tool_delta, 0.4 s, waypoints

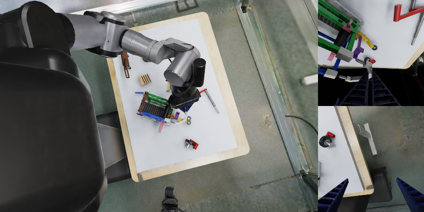R 47 843 -238, 20 96 20, -4 21 -98, 103. L 111 831 123, 12 94 -32, 94 0 35, 9. Camera 995, 0 99 17, 100 0 0

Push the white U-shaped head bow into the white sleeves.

R500500500500500500501 L506495498500500500491
